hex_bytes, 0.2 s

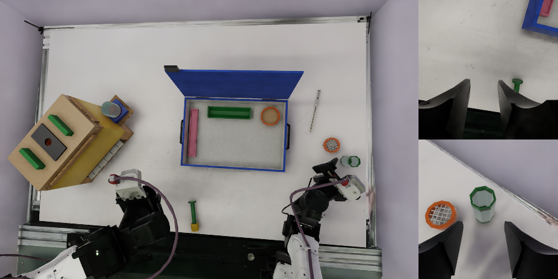R 279 838 -46, 76 28 59, 62 0 -79, 57. L -266 739 -119, -8 82 56, 98 -3 17, 37. Camera 896, -13 99 5, 99 13 0

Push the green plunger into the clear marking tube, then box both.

8008008008008008007426F68E08617F87CF840A2B
